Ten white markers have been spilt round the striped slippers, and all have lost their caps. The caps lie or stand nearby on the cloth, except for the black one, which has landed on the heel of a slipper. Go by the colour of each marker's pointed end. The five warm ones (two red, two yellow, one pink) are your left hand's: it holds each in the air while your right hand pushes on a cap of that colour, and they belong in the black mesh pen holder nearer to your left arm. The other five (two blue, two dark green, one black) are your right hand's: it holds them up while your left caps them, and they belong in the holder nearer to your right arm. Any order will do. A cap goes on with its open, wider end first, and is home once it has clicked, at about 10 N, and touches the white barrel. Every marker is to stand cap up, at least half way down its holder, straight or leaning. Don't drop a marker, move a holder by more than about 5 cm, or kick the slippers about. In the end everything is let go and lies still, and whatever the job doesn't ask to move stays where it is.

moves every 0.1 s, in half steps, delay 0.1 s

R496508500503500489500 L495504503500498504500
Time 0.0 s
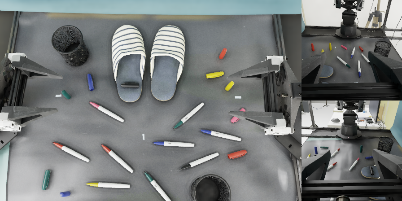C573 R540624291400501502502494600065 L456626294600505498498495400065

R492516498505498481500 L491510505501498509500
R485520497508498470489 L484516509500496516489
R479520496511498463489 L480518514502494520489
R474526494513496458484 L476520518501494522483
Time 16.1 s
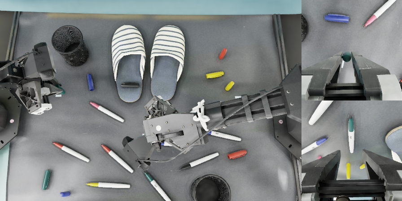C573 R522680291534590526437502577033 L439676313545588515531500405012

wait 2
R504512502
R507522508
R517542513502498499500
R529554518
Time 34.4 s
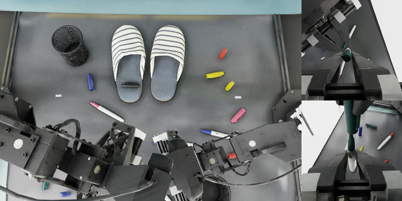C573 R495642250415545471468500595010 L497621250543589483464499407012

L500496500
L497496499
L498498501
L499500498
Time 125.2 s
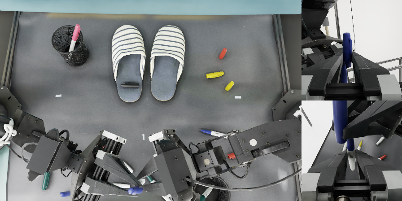C573 R494639250421555473469501595010 L496624248585465461461507408011

R501514495 L498512501
R501510495 L498510501
R501504495 L500504500
R501502495
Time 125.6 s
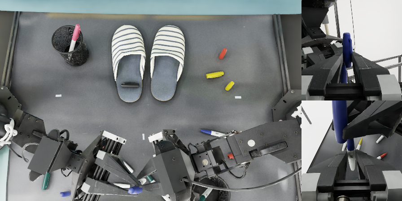C573 R494640250421556474469500595010 L496625248586466461461507408011

R501502495
R501500497
R501500497
R502500496
R502500496 L500490500500498504490
R501500497 L500482500502498508490
R500500496 L499472498503498510490
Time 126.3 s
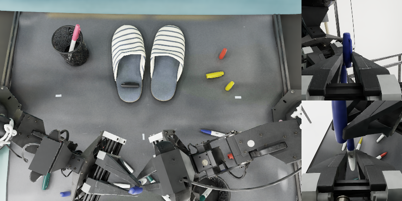C573 R494641250422556474469501595010 L496625247587470461461507408011

R500498496 L497464499503498510490
L497456499503498505490
L495448499502498503490
L493448504
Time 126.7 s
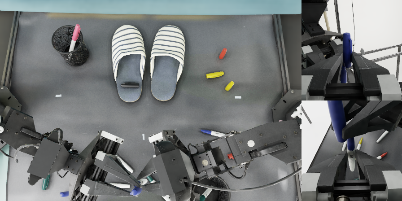C573 R494641250421556474469501595010 L496625247590479461461506408011

L491448508498498492490
L493452508496498489490
L494460513497498490490
R500502504 L493468516497498490490
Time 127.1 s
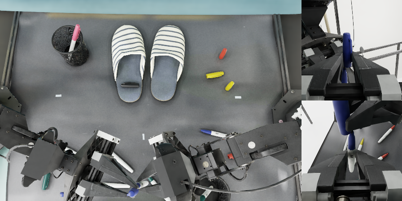C573 R495640248422556472467501595010 L494623247590481461461507408011

R496502514 L495468512497498490490
R496500514 L496466509497498490490
R498502513 L497464506497500490490
R497502511 L499464505494500490490
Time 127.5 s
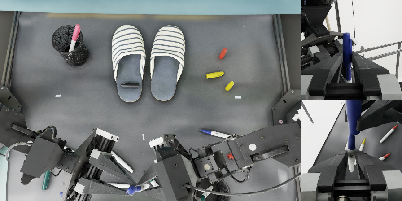C573 R495641248422556472467501594010 L494624248590482461461507408011

R498500508 L499466505497498490490
L499464505495498491490
L498470504496500493490
L501478502499500494490
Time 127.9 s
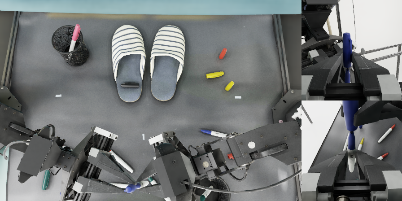C573 R495641249422556473468501595010 L493621249590480461462507408011

L504486502
L503490501
L502492499
L502496499
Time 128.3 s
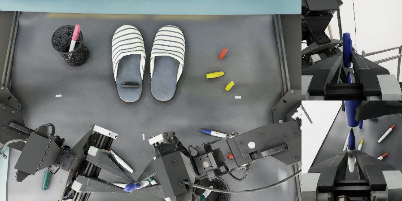C573 R495641249422556473468501595010 L494620249590478462462507408011

hold
hold
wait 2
L495504499499500494490
L492508498499500487490
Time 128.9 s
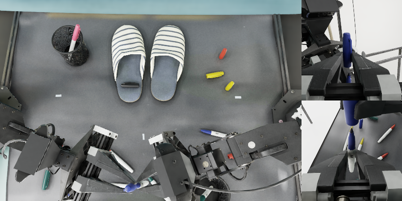C573 R494641249422556473468501595010 L494619249589477462462507408011

L491514496501500490490
L495524496
L496528498
L499528498
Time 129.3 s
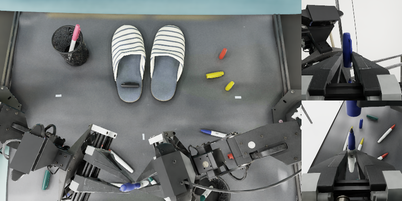C573 R494641249422556473468501595010 L493617249587469462463509407011

L499528498
L498526497
L499520498
L499514498
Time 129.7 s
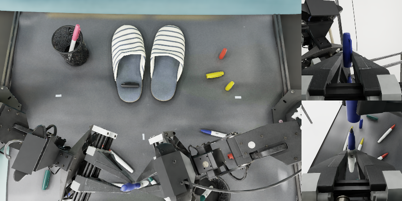C573 R494641249422556473468501595010 L493619249588471462463509407011

L499506498
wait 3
L498500497
L497502495
L498502497
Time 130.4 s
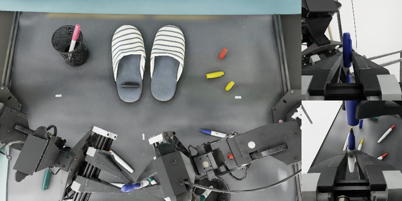C573 R494641249422556473468501595010 L493620249588472462463509408011

hold
L500502500
L503502501
L503504501
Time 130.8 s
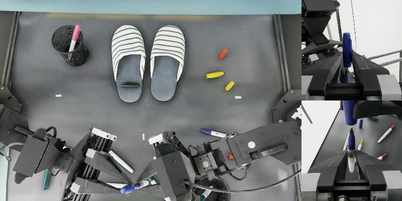C573 R494641249422556473468501595010 L492621248588472462463509408011

L503504501
L501504502
L501504502
L501506502
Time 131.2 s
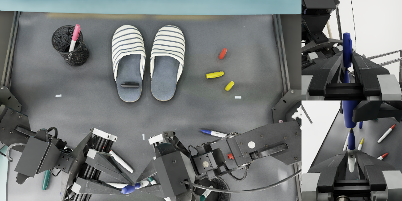C573 R494641249422556473468501595010 L493622248588472462463509408011

L503508501
L501504502
hold
hold
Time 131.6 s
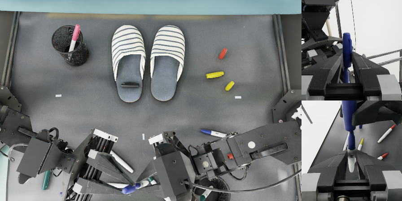C573 R494641249422556473468501595010 L493623248588472462463509408011

L502498503
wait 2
L502500503
L504502502
L504504502
L505506504
L503506505
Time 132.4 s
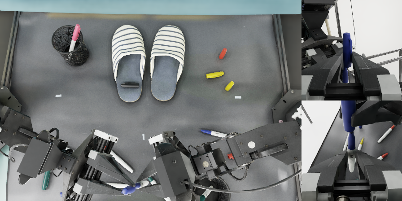C573 R495641249422556473468501595010 L493623248588472461462510408011

L504508502
L505514504
L505518504
L507528505
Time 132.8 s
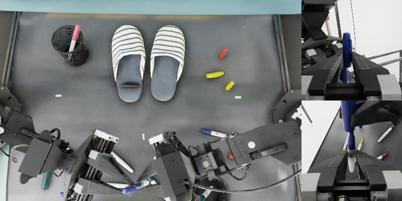C573 R495641249422556473468501595010 L493624248587471461463510408011

R498496501 L507534505
R497492499 L507538505
R496490498 L509542504501500506490
R495490499 L510544506500500507490
